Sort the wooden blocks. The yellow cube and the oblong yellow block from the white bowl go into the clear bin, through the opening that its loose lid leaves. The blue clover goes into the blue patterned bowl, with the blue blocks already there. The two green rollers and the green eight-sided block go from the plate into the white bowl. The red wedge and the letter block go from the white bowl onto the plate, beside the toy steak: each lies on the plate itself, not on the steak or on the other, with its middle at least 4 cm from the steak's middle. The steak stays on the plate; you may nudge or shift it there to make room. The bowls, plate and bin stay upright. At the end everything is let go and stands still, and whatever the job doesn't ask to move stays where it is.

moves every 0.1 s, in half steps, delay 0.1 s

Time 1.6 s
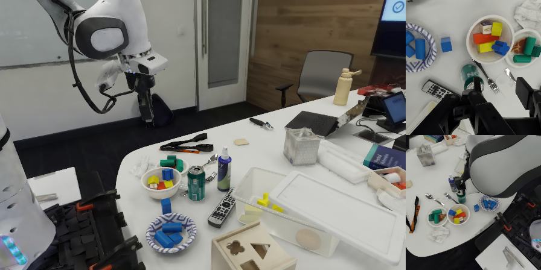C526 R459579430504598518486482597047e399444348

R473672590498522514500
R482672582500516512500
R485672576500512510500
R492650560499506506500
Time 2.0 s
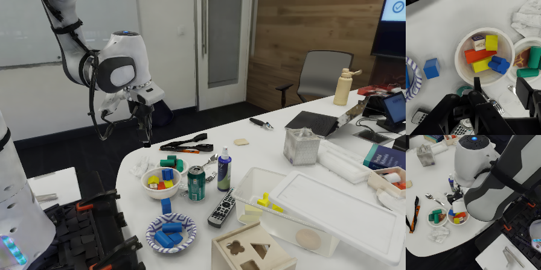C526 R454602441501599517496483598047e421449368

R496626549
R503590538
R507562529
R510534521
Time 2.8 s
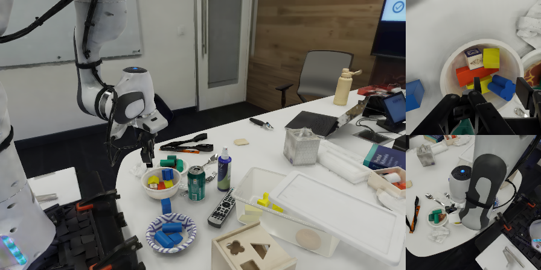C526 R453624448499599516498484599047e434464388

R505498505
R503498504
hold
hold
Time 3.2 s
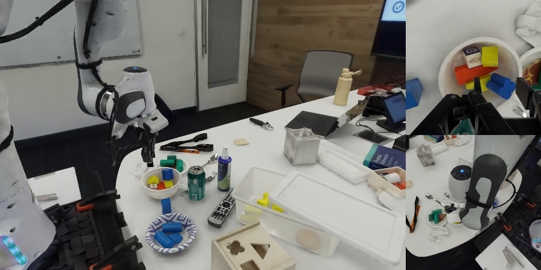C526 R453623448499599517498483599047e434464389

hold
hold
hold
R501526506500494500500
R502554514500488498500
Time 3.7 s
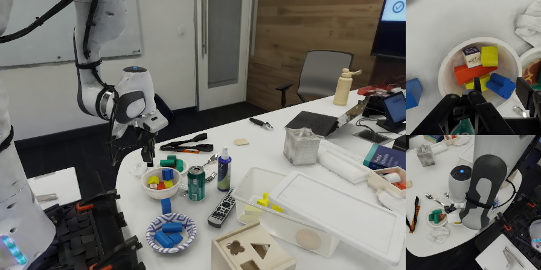C526 R453623448500599517498483599047e434465389

R501582520500486498500
R502602524500484498500
R504600524500488498500
R506590521500490498500
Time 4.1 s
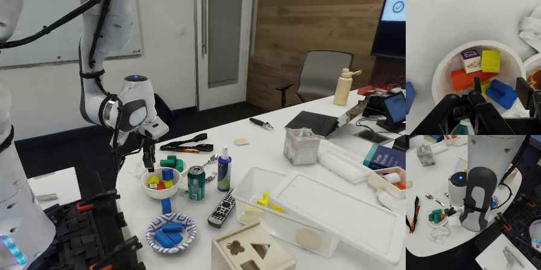C526 R453632450500599517493483598047e437471395

R507570517502494498500
R506554513502494500500
R506540511
R505530507
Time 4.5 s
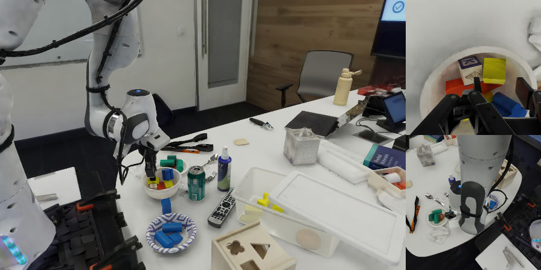C526 R453641452500599517492483598047e439480401

R505520503
R502512498
R501508496
R501506496
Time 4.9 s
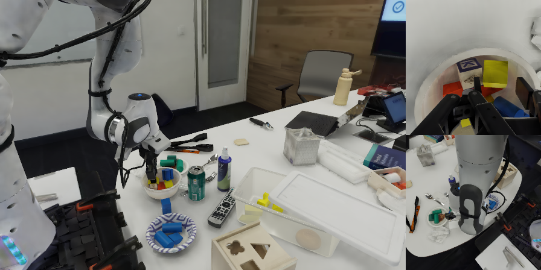C526 R453645453499599517492483598047e440483403

R502504498
R504504497
R504504497
R504504497
R502504498
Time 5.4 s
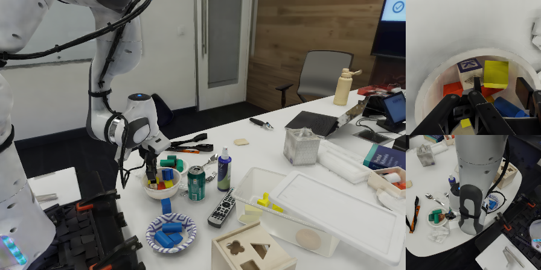C526 R453645453499599517491483598047e440483403

hold
hold
hold
hold
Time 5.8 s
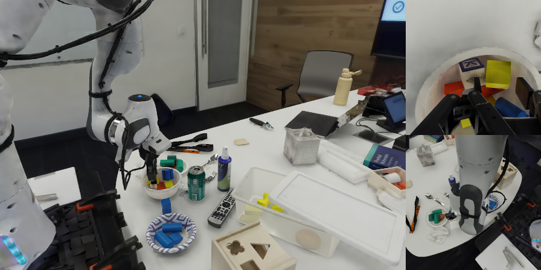C526 R453645452500599517489483598047e441483403

hold
R496498503
R496498503
hold
hold
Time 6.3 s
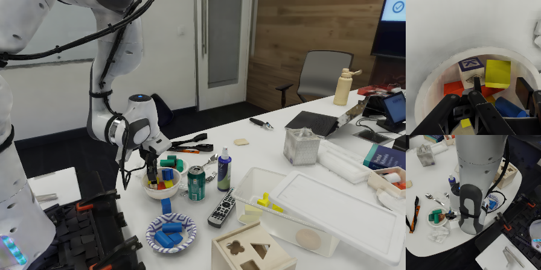C526 R453645453499599517489483598047e441483403

hold
hold
hold
R500498498500500500460
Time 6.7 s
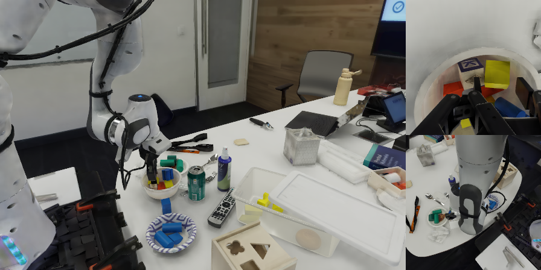C526 R453645453499598517490483598047e441483403

R500498498500500500460
R500498498500500500460
R500498498500500500465
R500498498498500500470
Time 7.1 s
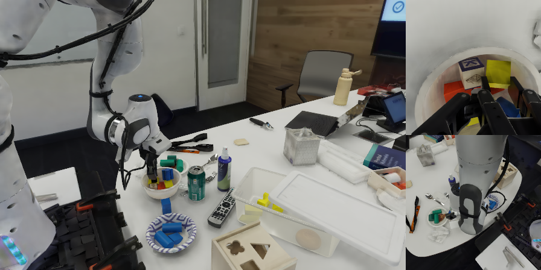C526 R453645453499598517490483598030e441483403

R500498498498500498470
R500498498498500498470
hold
hold
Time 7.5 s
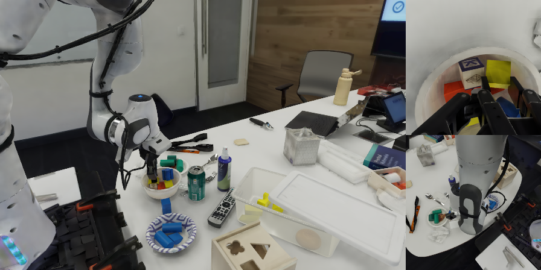C526 R453645453499598517490483598030e441483403

hold
hold
R499484494
R498468490
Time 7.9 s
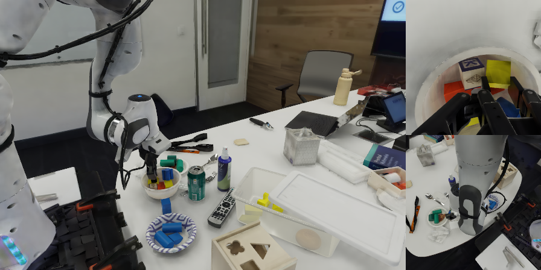C526 R453645453500599517490483598030e440483403

R498438486
R499412480
R508370474498504502490
R515336469498508502490
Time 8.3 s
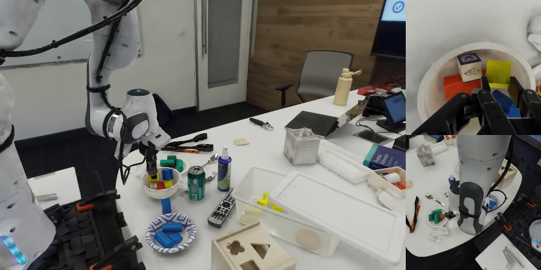C526 R454639453501599517489483598030e438478400

R547326457496518503490
R576328446492526503490
R609358436490534502490
R628388433490538502490
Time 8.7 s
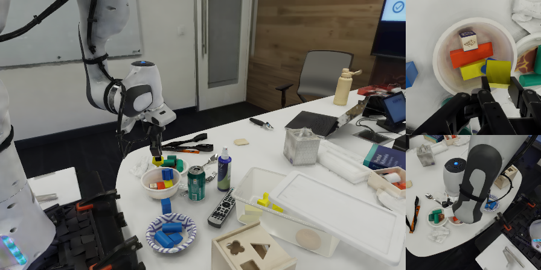C526 R462617450501599515497485599030e433462386

R645426434490542502490
R654454441489546504490
R662478449489548506490
R667494459489550506490
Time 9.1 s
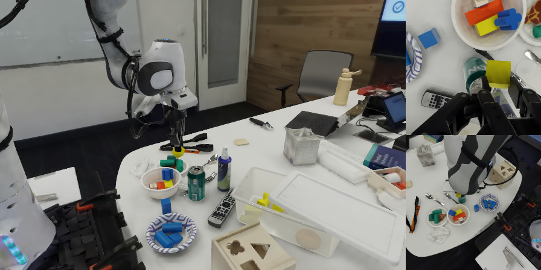C526 R483604440503600509517491598030e432455376

R674504463491548506490
R679516465491546506490
R683524464491542506490
R688528463491540506490
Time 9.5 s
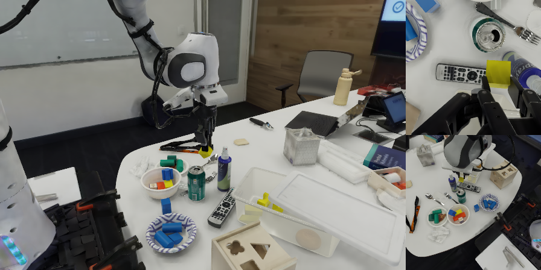C526 R507601433502600504538495592030e438458375

R687536465493530505490
R685544466494520503490
R656554473496512503490
R628564478496506503490
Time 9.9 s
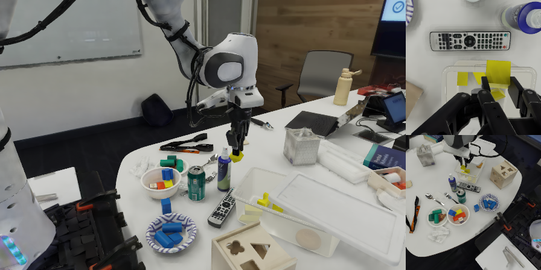C526 R531602426501600501551499586030e448466378

R591564486
R566562493
R544546496
R530532497
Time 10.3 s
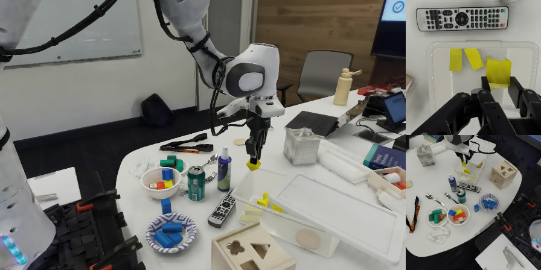C526 R543609424500600500552500585030e456474380

R521522494
R517516493
R515514491
R513514492
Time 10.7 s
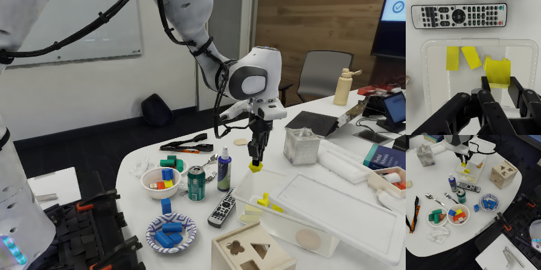C526 R545610425500600500552500585030e458477381

R509512492
R504508497
R500504502
R499498504
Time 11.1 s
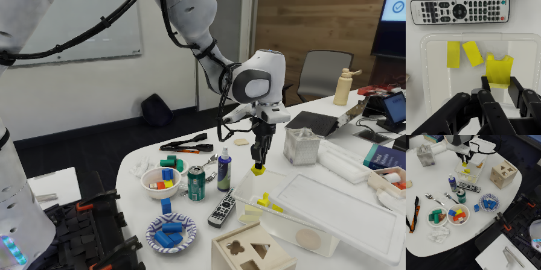C526 R546612423500600500552501585030e459478380

R497496505
R498496500
R498498498
R497498496
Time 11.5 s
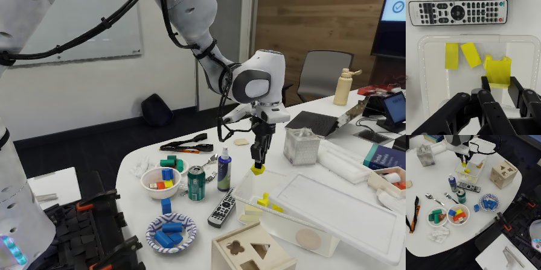C526 R546612424500600500552500585030e460479381

R497498496
R497498496
R497498496
R497498496
R499528496
R499560496
R502600498
R506634501
R511634506
R516624511
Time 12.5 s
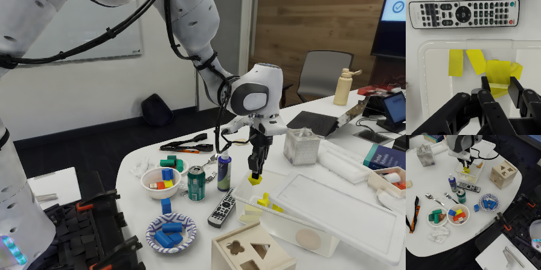C526 R544624422498600498552503585030e463484382

R521596515505500495490
R523574516505500495490
R521554517505500495490
R519544515505500495490
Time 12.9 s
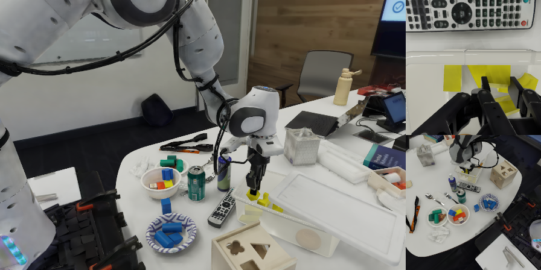C526 R544638422498600498552503585030e467494385

R517536513505500495490
R514530512503500495490
R512524510
R510518508
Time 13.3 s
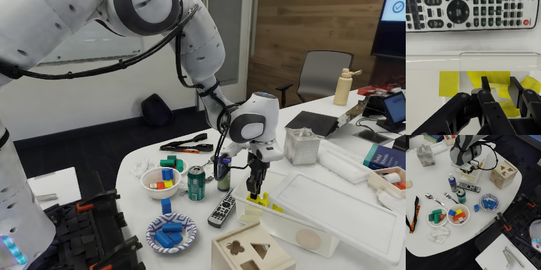C526 R545642422498600498553502585030e468497385

R508512509
R508510509
R508510509
R508510509
R508510509
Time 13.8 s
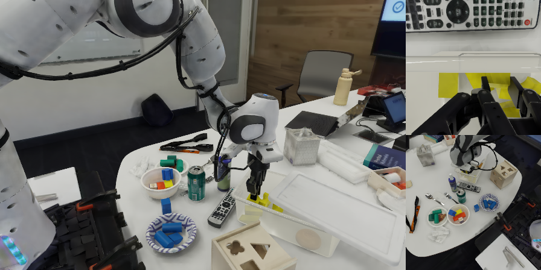C526 R545643422498600498553502585030e468498385

R507510507
R505508505
R505504503
hold
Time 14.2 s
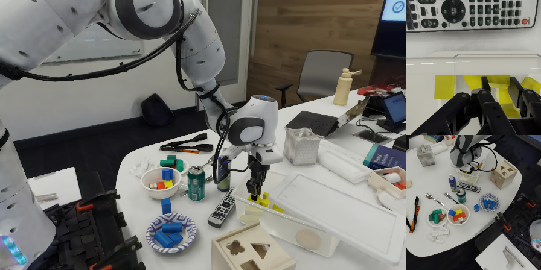C526 R546644423500600500553500585030e468499386

hold
hold
hold
hold
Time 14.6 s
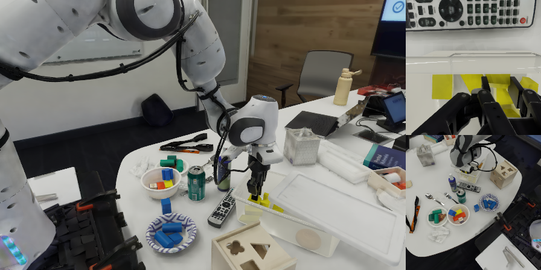C526 R546644424500600500553500585030e468499386

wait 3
R497500496500500500514
R497500496500500500513
R497500496500500500513
R497500496500500500507
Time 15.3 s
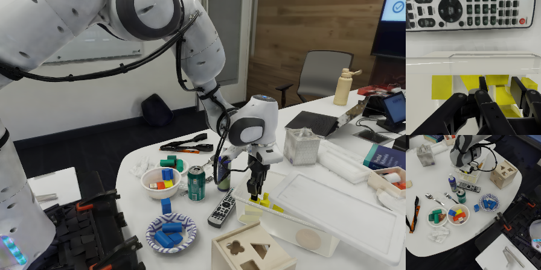C526 R546644424500600500552500585039e468499386

hold
hold
hold
hold
hold
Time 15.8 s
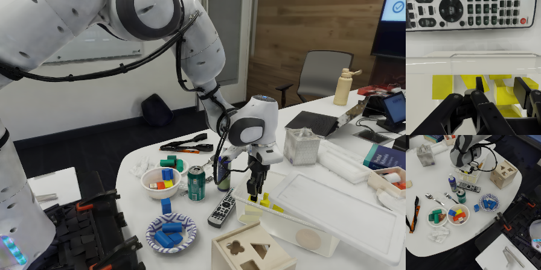C526 R546644423500600500552500585043e468499386

hold
hold
R498482498
R496466499
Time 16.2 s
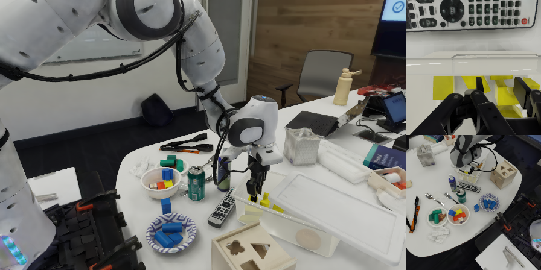C526 R546644423500600500552500585043e468499386

R493434497
R493404497
R489358498
R484324499499498504500
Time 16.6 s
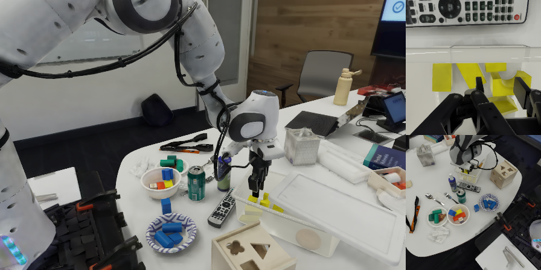C526 R548638424502600501552498585043e467494385

R460310505495482507508
R437310509492466510508
R401340517487448508506
R380368521483438507500
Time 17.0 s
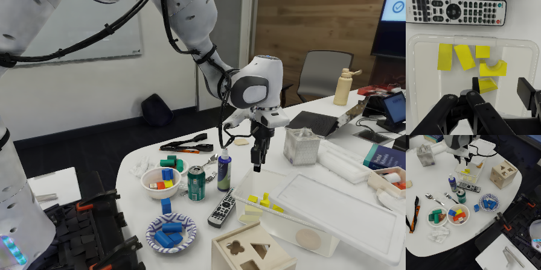C526 R546613427501600501544499590051e459479382

R360406526481430505500
R353430530480424503500
R351452530480420501500
R355462529480418500500
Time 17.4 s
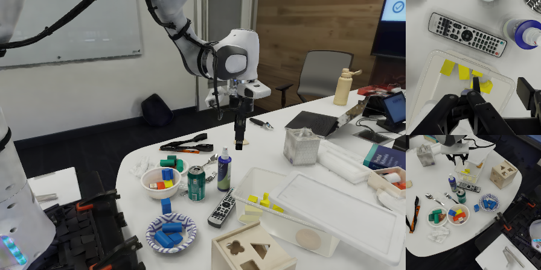C526 R527600435499600495511506599050e448467381

R359470529481418497500
R365474530481418495500
R367478531483418493500
R372480537484418491500
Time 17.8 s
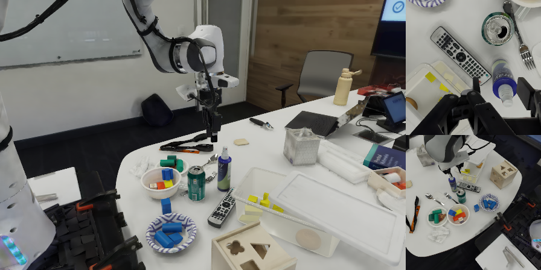C526 R505598442503599487470514594050e438461381

R373488541488420488500
R371496543490424488500
R374522544492430487500
R378544544492436487500
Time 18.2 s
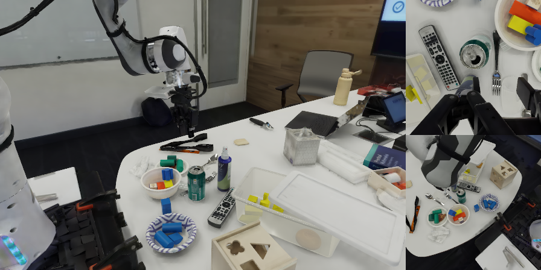C526 R484599450512598483436520574050e430458383

R390574544496454489500
R402600544499472492500
R430604539499488494500
R453600535499496494500
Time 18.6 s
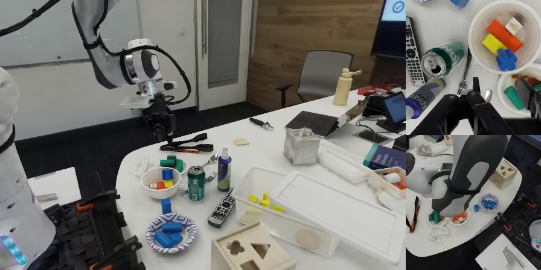C526 R464609456518597485421524556050e426460388

R481576532501500494500
R498556533503502493500
R511530530503502491500
R519514525503502491500
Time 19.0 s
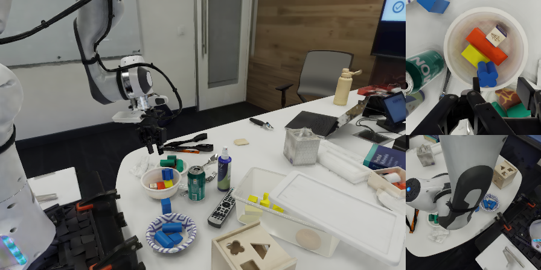C526 R457621457518597484420524555050e426466396

R520504523503500491500
R518498521503500491500
R518498519503500491500
R515498518503500493500
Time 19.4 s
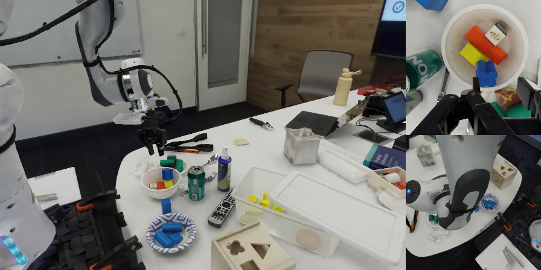C526 R457622458518597484420524555050e426468397

R513500516501502494500
R508502511
R505504505
hold
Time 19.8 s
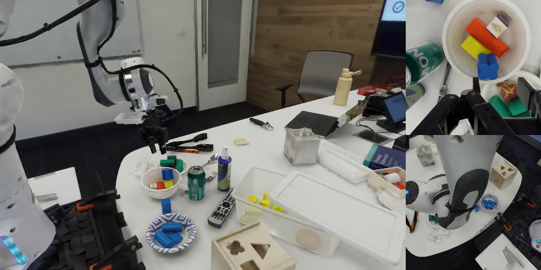C526 R459622460521597486421525556050e426468398

hold
R501498496
R501496496
R499496496
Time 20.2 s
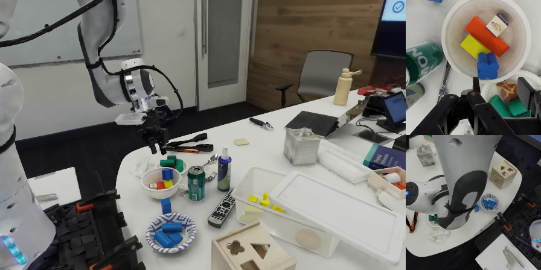C526 R459622461521597485421526556050e426469398

R499496496
R500496498
R500496498
R500496498
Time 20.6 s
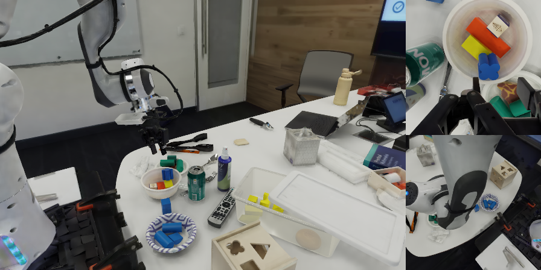C526 R459622460521596485421526556050e427469399

R498496498
R506526497
R513554494502504500500
R519582491
R522602496
R518600501
R515590505
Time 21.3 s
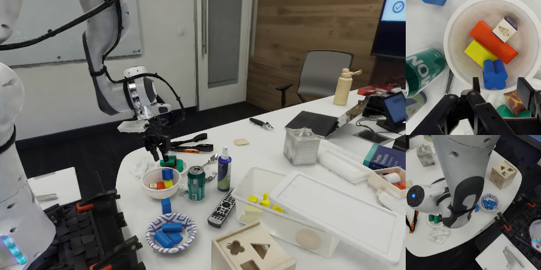C526 R462630457522596483423527557050e428474402

R512572508
R510556510
R508542511
R506534509
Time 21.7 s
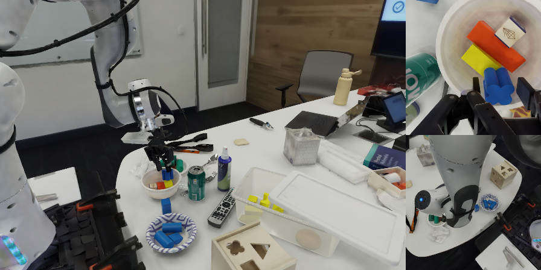C526 R463640456521596483423527557050e430481407

R503526506
R500520502
R499516504
R499514504
